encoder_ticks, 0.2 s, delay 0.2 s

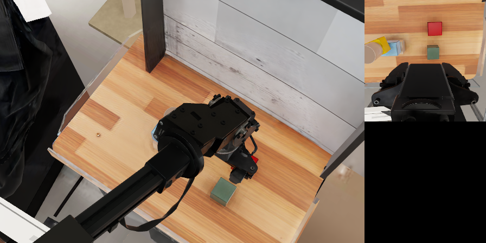R joints -10 -1 25 1 65 -9, 269 -56 134, 3 -1 -100, -5 -100 0, 52. Camera 79 -120 773, 31 19 -93, 54 -84 0
1931,2037,2338,2061,2790,1945,52

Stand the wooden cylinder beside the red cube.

2111,2072,2242,2064,2857,2105,53
